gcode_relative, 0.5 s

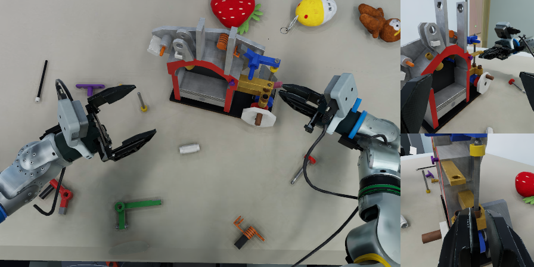R 373 -198 118, 57 81 -12, 82 -57 1, 13. L 306 55 180, 45 -89 10, -89 -45 1, 81. Camera 80 -42 663, 36 0 -93, 0 -100 0

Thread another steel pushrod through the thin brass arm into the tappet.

T1 G91 G1 X-0.4 Y-0.7 Z-0.3 A0.0 B0.0 C0.0 S12.6
T2 G91 G1 X0.0 Y0.0 Z0.0 A0.0 B0.0 C0.0 S81.5
